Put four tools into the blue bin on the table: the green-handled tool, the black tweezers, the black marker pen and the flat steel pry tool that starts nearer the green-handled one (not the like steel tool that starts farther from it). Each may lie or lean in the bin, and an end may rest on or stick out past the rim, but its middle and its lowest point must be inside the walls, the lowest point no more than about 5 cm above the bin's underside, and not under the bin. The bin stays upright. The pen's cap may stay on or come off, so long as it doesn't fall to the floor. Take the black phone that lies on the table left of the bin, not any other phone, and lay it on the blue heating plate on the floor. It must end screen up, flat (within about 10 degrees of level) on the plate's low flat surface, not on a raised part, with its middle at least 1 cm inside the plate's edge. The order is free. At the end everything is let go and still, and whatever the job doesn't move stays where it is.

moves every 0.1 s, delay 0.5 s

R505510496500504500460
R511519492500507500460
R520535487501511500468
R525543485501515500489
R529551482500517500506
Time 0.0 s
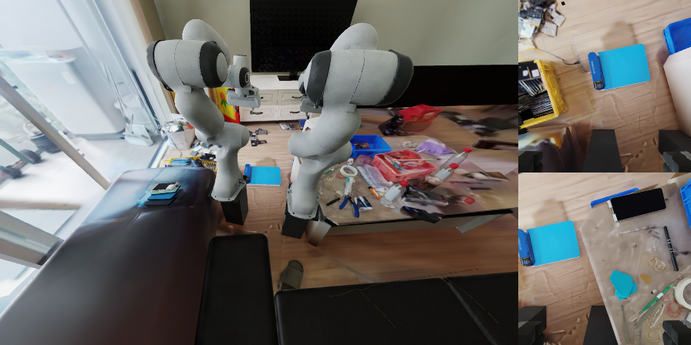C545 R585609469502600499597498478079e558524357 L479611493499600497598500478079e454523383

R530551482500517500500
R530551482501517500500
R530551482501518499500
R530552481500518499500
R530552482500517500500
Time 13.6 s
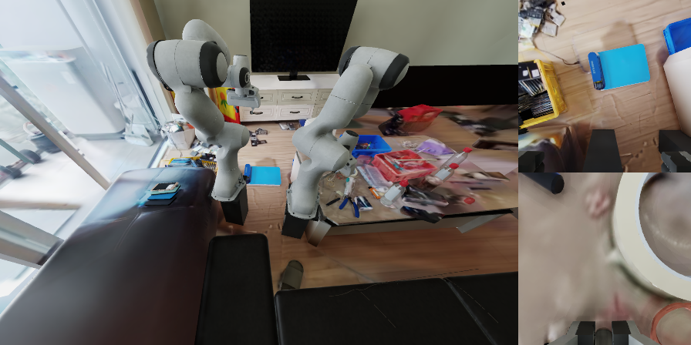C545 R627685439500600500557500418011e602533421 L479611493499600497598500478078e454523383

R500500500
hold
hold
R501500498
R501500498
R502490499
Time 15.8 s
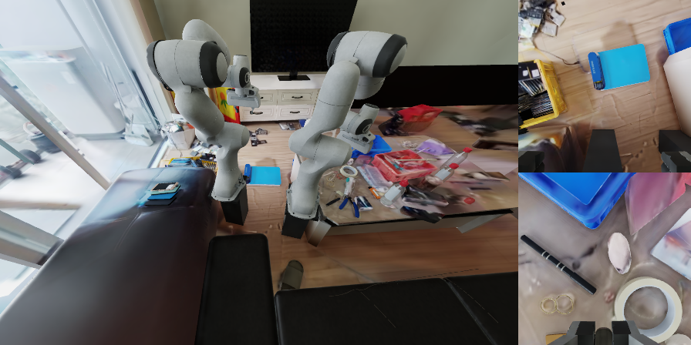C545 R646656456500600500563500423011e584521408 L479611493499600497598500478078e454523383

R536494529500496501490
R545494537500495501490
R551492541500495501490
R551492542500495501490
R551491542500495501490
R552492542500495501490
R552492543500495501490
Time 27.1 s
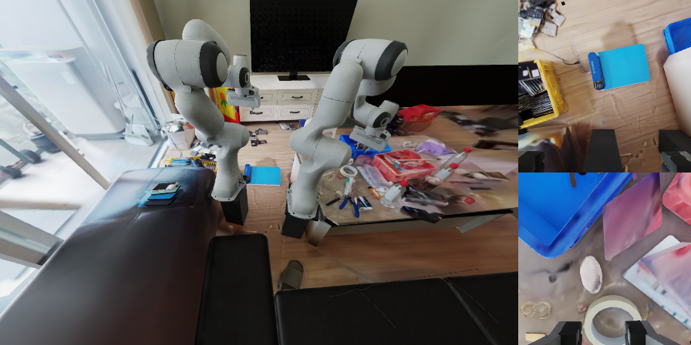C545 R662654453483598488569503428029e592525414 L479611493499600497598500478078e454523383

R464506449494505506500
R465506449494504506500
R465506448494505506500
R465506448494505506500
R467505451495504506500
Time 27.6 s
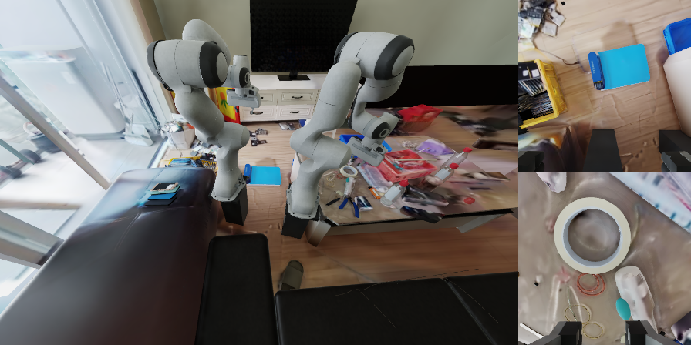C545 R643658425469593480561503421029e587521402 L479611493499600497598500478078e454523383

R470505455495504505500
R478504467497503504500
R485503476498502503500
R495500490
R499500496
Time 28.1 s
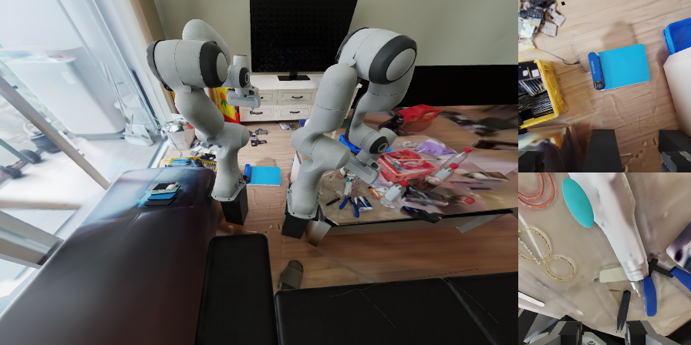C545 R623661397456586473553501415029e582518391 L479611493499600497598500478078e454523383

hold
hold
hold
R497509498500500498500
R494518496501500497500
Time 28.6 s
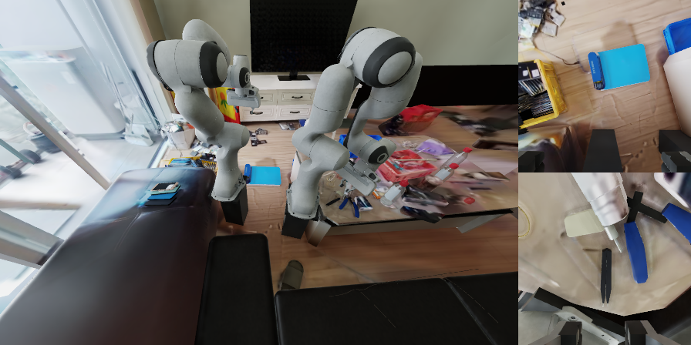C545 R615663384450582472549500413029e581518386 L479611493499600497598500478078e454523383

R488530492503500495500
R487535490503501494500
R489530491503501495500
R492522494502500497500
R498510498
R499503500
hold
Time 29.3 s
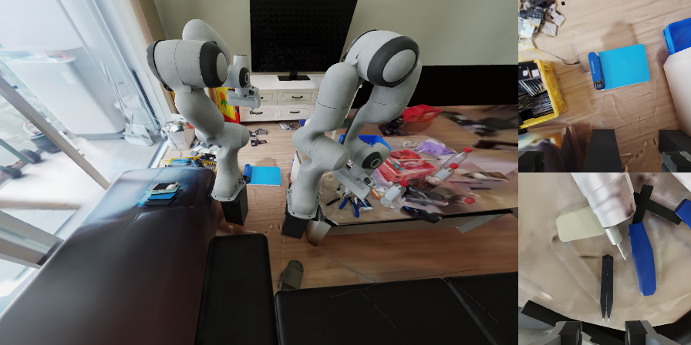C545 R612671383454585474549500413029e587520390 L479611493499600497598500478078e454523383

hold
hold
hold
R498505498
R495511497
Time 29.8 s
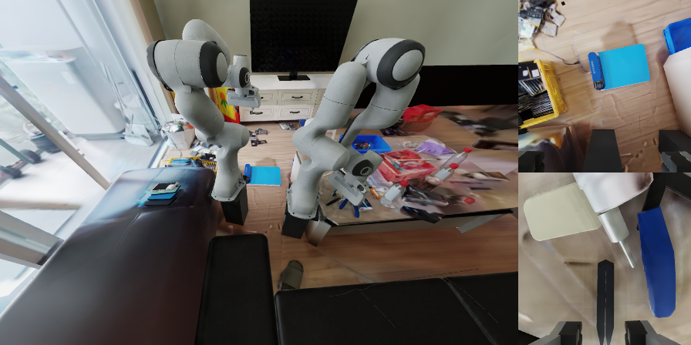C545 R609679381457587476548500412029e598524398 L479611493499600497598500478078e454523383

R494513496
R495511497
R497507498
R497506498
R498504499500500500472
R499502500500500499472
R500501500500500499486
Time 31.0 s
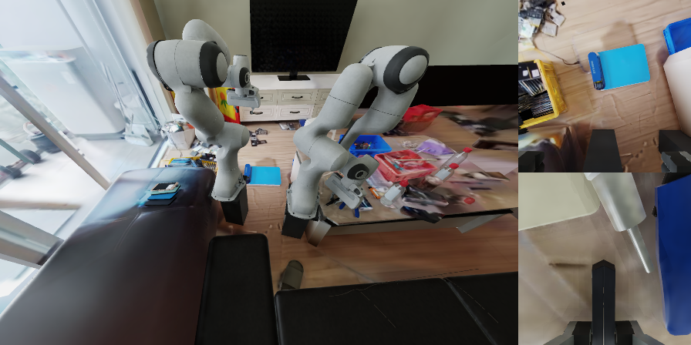C545 R606684379457587476548500412015e605528402 L479611493499600497598500478078e454523383

hold
R505490503
R511479506
R518462516
R521454522
R526457533500498500490
R529464541
R531480550500496499490
R534488553501495499490
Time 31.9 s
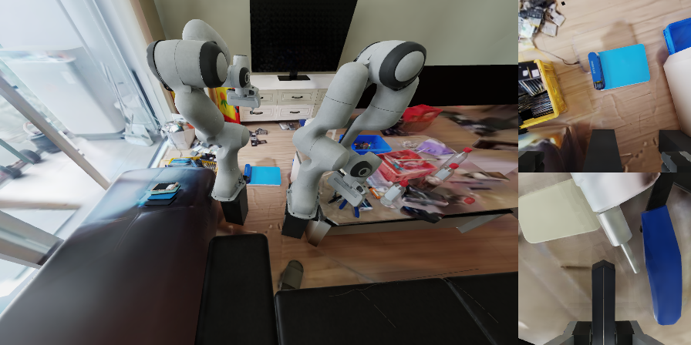C545 R610678381458588477548500412015e598524399 L479611493499600497598500478078e454523383

R535495551501495498490
R536497551501495499490
R535497552502495498490
R535497551502495499490
R536497551501495498490
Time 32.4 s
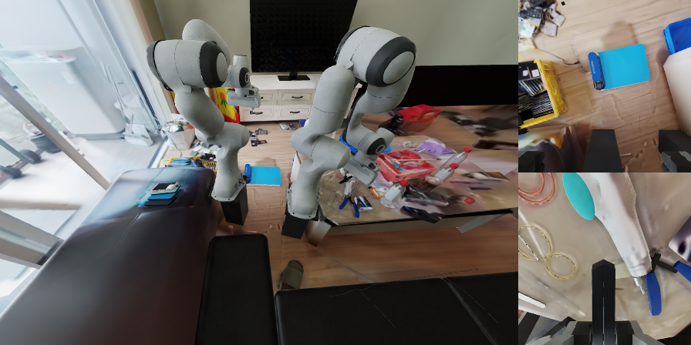C545 R624661402461589476552500415015e580518388 L479611493499600497598500478078e454523383

R536497552501495498490
R536498552502494498490
R536497551502494499490
R537497551501495499490
R537497552501495498490
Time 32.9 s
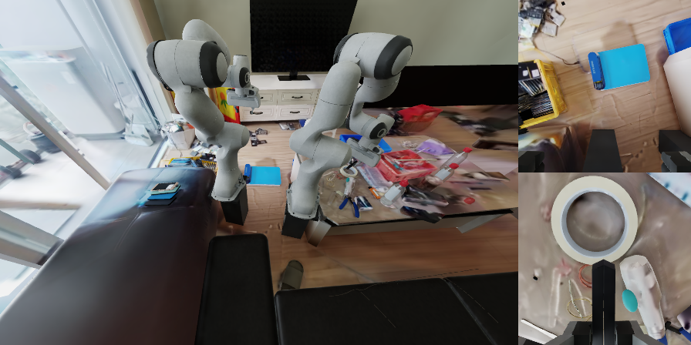C545 R643659430467591476561501421015e588522407 L479611493499600497598500478078e454523383

R537497551501495498490
R537496551502495498490
R537497551502495499490
R537500552501494498490
R535515547501495498490
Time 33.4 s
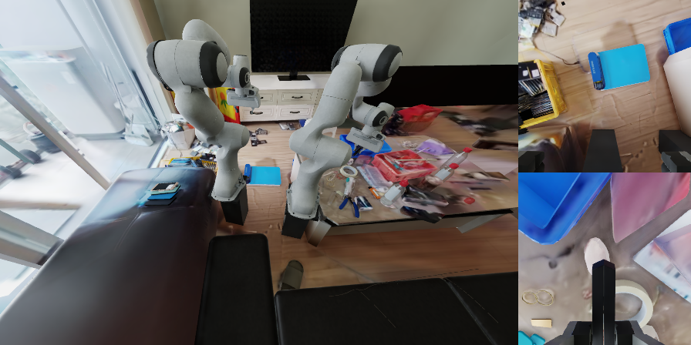C545 R661657459474594476569501428015e596531424 L479611493499600497598500478078e454523383

R532528544501495498490
R523535528501497499490
R516533518500498499490
R507522507
R504517503
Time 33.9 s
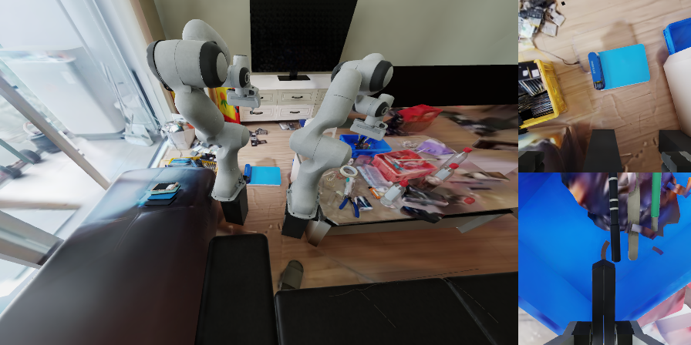C545 R679657486481595477576500435015e605546438 L479611493499600497598500478078e454523383

R502507500500500500514
R502501500500500500514
R501497500500500500514
hold
hold
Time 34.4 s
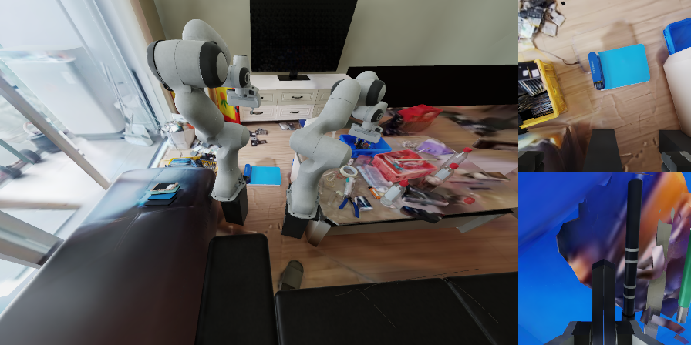C545 R687673498483596478579500439015e613563446 L479611493499600497598500478078e454523383

hold
hold
hold
hold
hold
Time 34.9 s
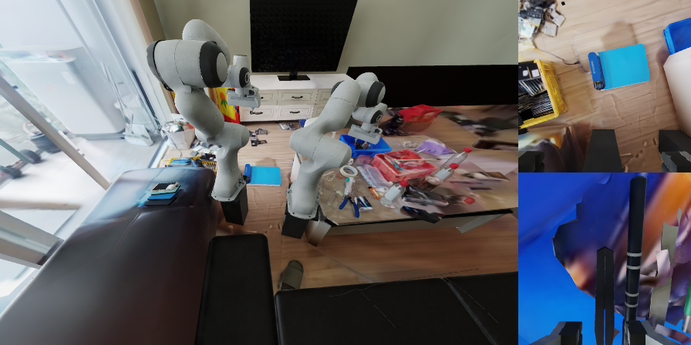C545 R688674498483596478579500439028e613564446 L479611493499600497598500478078e454523384

hold
R500489500 L511504502500496500500
R500477500 L523508503500492500500
R500461500 L542515506499487500500
R499455499 L552518508499483499500
R499455499 L559520510499481499500
R499456500 L560520509499481499500
R500466500 L560520509499481499500
R500475500 L559520510499480499500
R500491500 L559520510499480499500
L560520510499480499500
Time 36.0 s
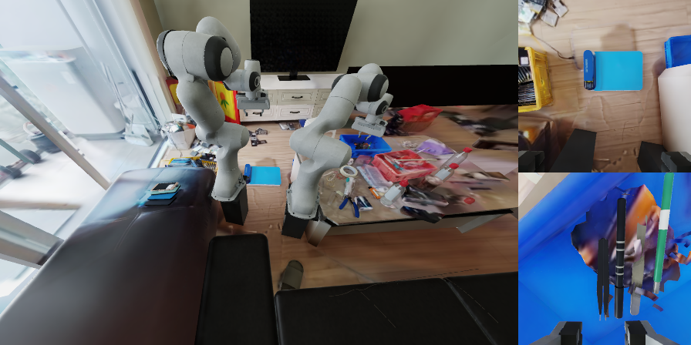C545 R688658498483596478579500439028e611556443 L497618496501600496600499500078e458520394

L561520509499480500500
L560521509499480500500
L560521510499480500500
L559521511499480499500
L559520511499481500500
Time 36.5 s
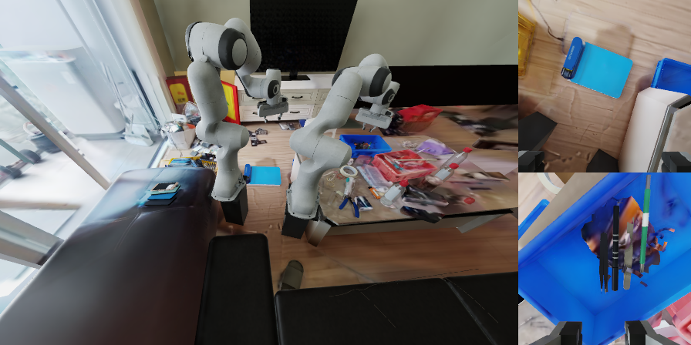C545 R688644498483596478579500439028e608550440 L528628500505600494593497537078e469518417

L560520510499481500500
L560521510500480500500
L559522510500480500500
L558524510500481500500
L558525511499482500500
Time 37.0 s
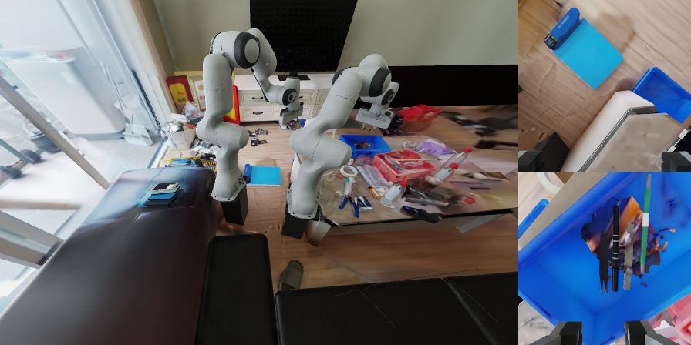C545 R688644498483596478579500439028e608550440 L559640505509599494572498569078e481525442

L557527511499482500500
L556528511500482500500
L555530510500483500500
L555532509500484500500
L549534510499485500500
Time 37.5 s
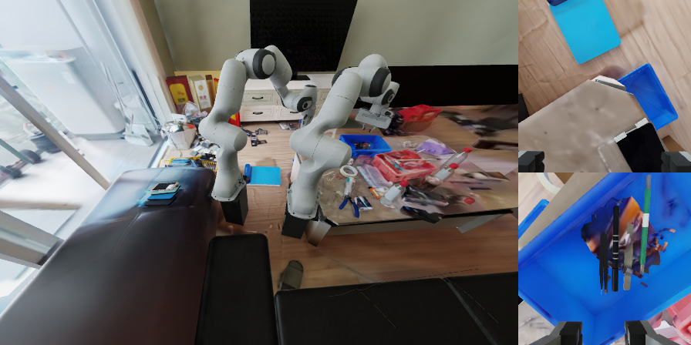C545 R688644498483596478579500439028e608550440 L590651509512599496542499591078e498541457

L545534510499487500500
L532525507500491500500
L523518505500495500500
L510506502
L503501503
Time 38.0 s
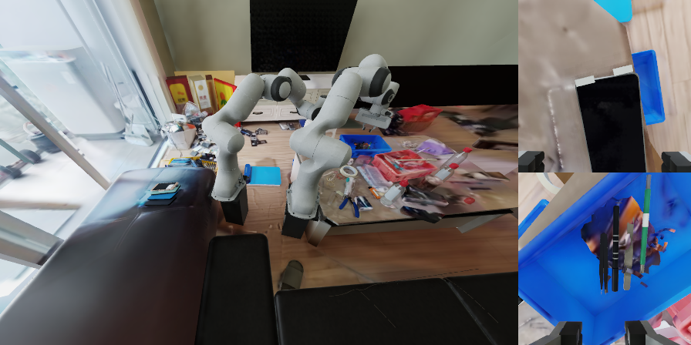C545 R688644498483596478579500439028e608550440 L619668513514599499511500599078e518566461

L499498501
hold
hold
hold
hold
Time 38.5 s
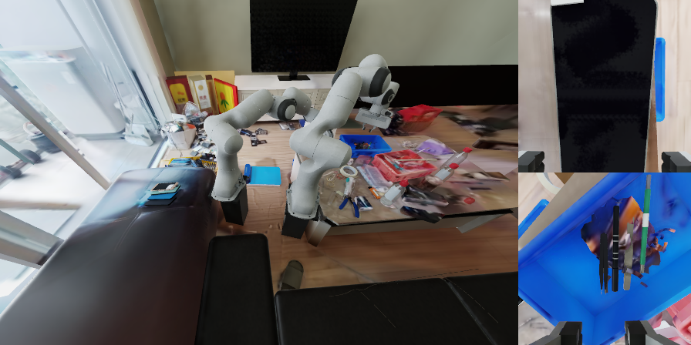C545 R688644498483596478579500439028e608550440 L631678516514599499499501600078e527587460

L507503499
L513506499
L511511499
L504513500
L500511502
L501508501
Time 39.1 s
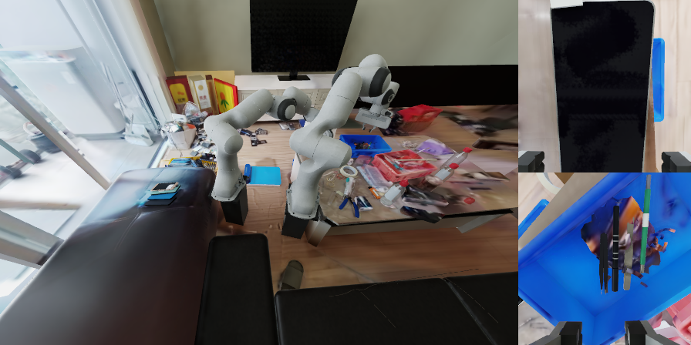C545 R688644498483596478579500439028e608550440 L631678516514599499499501600078e527588460

L502506500
L501505499
L501502501500501500477
L500501501500501500477
L500500500500500500483
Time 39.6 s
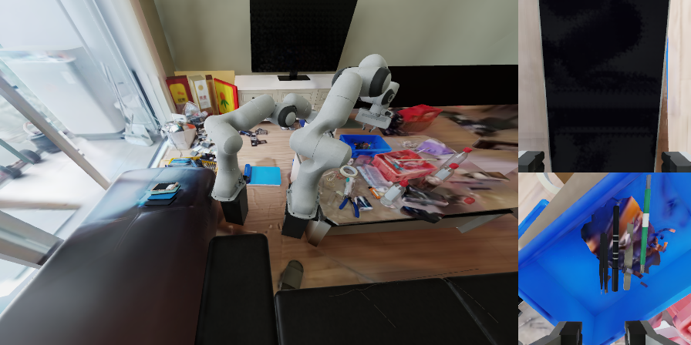C545 R688644498483596478579500439028e608550440 L634683515514599499499501600078e529596459

L500500500500500500483
L500500500500500500483
hold
hold
hold
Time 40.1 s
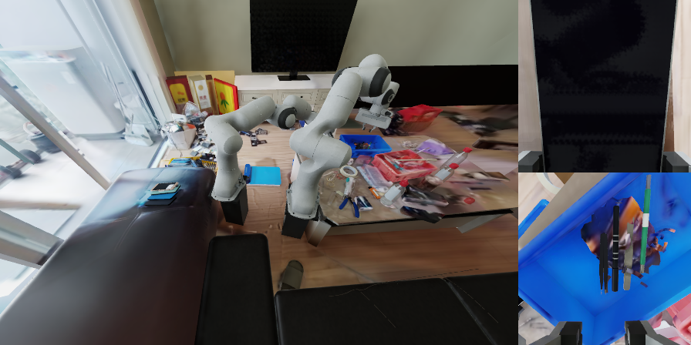C545 R688644498483596478579500439028e608550440 L634685515514599499500501600073e528596459

hold
L495488500
L490476500
L473466500
L476479499
L466481498
L454489497
L434489496
L428496498
L434501496
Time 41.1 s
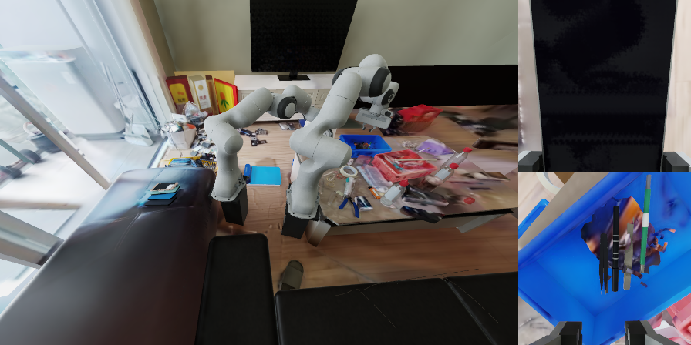C545 R688644498483596478579500439028e608550440 L628675516513599499500501600073e525582460

L437500495
L435498496
L435505497
L436512497
L442524497
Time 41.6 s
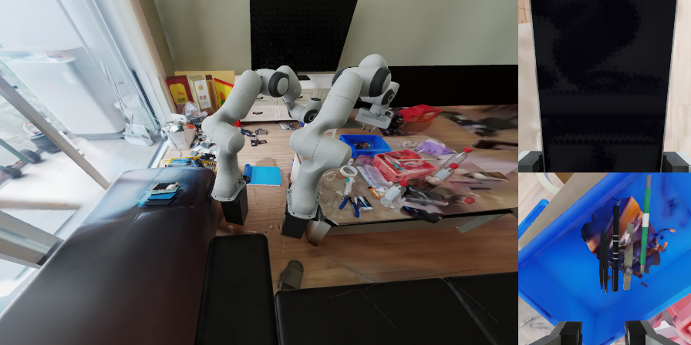C545 R688644498483596478579500439028e608550440 L600671516513599499500501600073e512556461

L446531497
L455542498
L461550498501501499490
L472557500
L478559500
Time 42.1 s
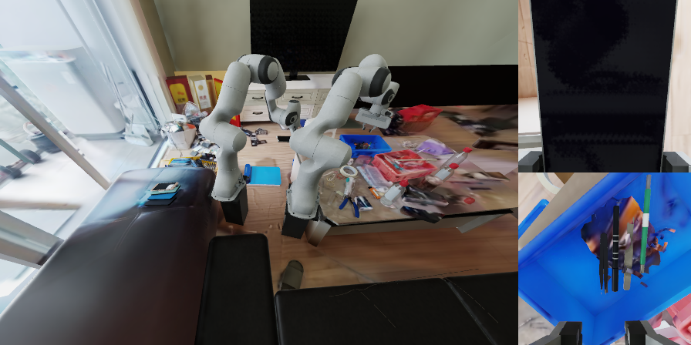C545 R688644498483596478579500439028e608550440 L565675514513599499500501600073e499545462

L484561501500501500490
L485562502
L485563503
L485563503
L486563502
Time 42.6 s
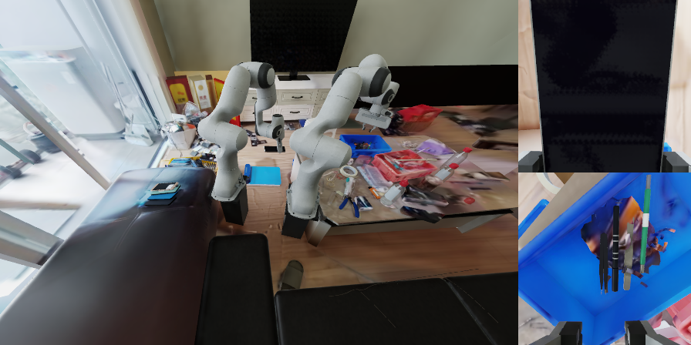C545 R688644498483596478579500439028e608550440 L543700513513599499500501600073e496556473

L487563502501502499490
L491564502
L493565503
L497562503
L500558503
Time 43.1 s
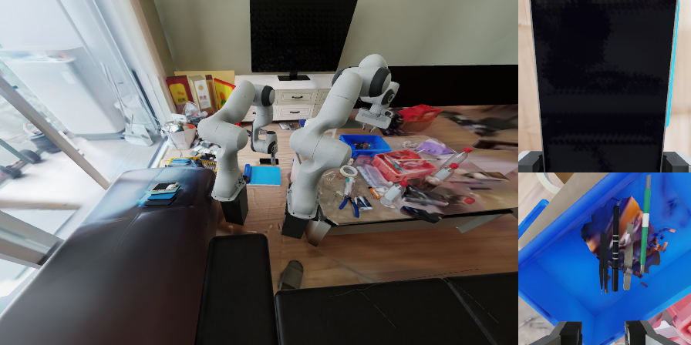C545 R688644498483596478579500439028e608550440 L533734512513599499501501600073e498584485

L502543503
L503531503
L504518502
L503513502
L502509501
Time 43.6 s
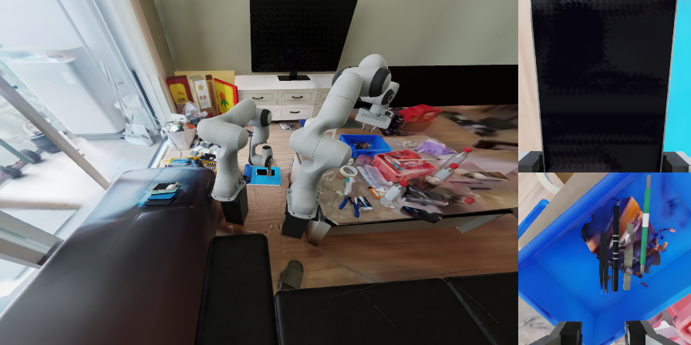C545 R688644498483596478579500439028e608550440 L527767512513599499502500600073e495616486

L502506501
L502503500
L502501500
hold
hold
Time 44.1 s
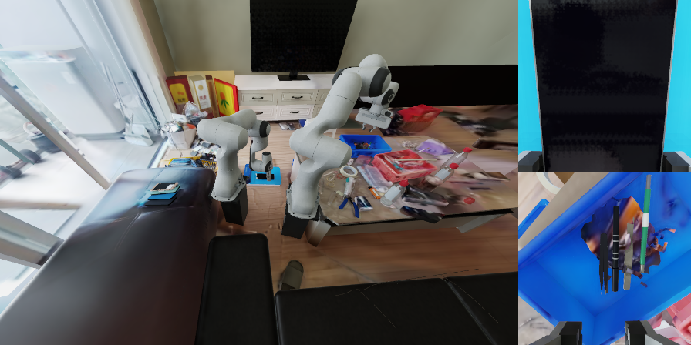C545 R688644498483596478579500439028e608550440 L527780513514599500502500600073e494630482

hold
L501500500499500500514
L501500500499500500506
L500500500500500500505
L500500500
hold
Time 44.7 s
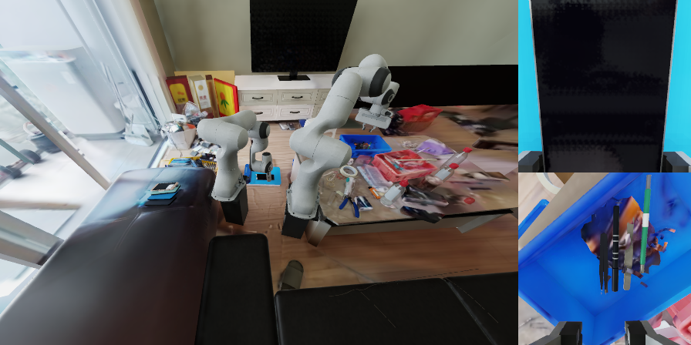C545 R688644498483596478579500439028e608550440 L528781513514599500502500600073e494632481

hold
L500489500
L500479500
L499460499
L498451499
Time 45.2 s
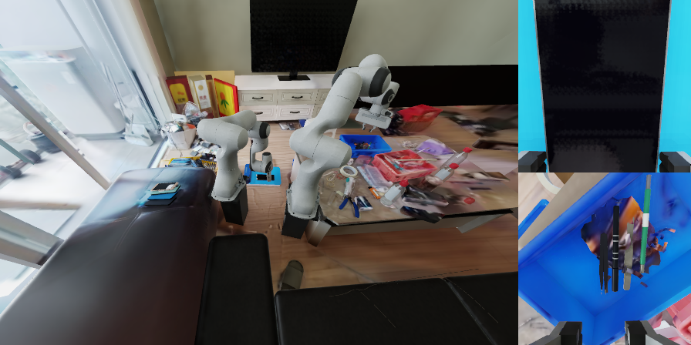C545 R688644498483596478579500439028e608550440 L528781513514599499502501600075e494631481

L498441498
L498437498
L499450497
L498465497
L499488498
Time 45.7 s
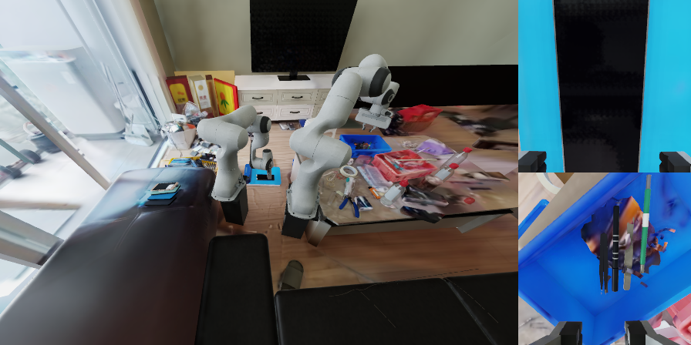C545 R688644498483596478579500439028e608550440 L528771513514599499502500600075e495621484

L499497499
hold
hold
hold
hold
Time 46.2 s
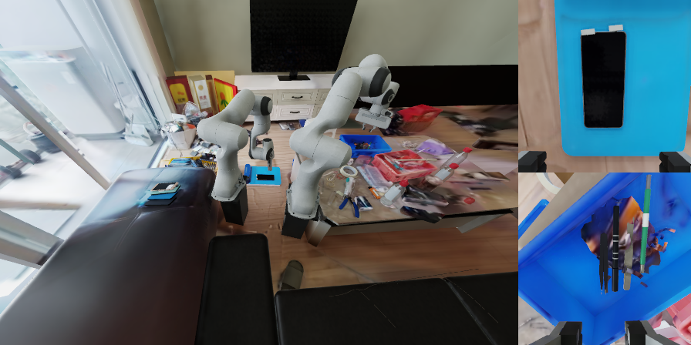C545 R688644498483596478579500439028e608550440 L528746513513599499502501600075e496597488

hold
hold
hold
hold
hold
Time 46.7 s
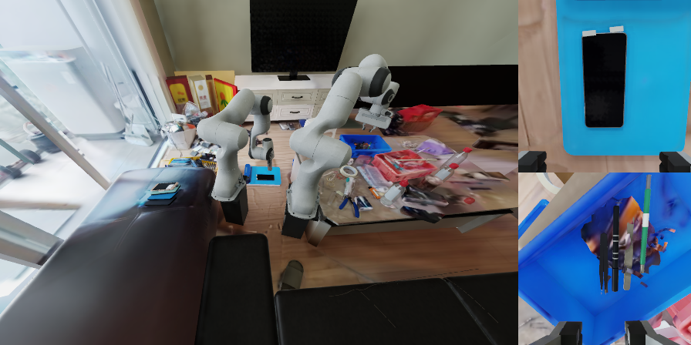C545 R688644498483596478579500439028e608550440 L528746513513599499502501600075e496596488

hold
hold
hold
hold
hold
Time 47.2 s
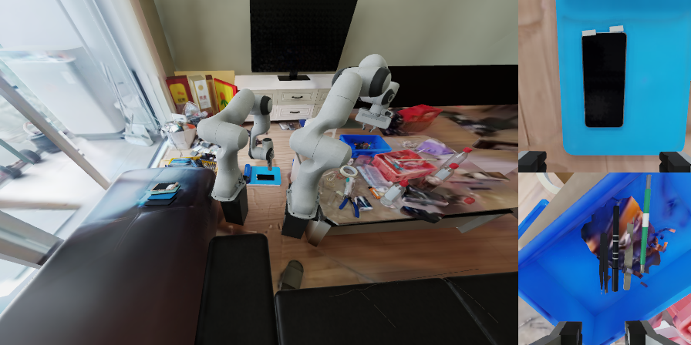C545 R688644498483596478579500439028e608550440 L528746513514599499502501600075e495596488

done
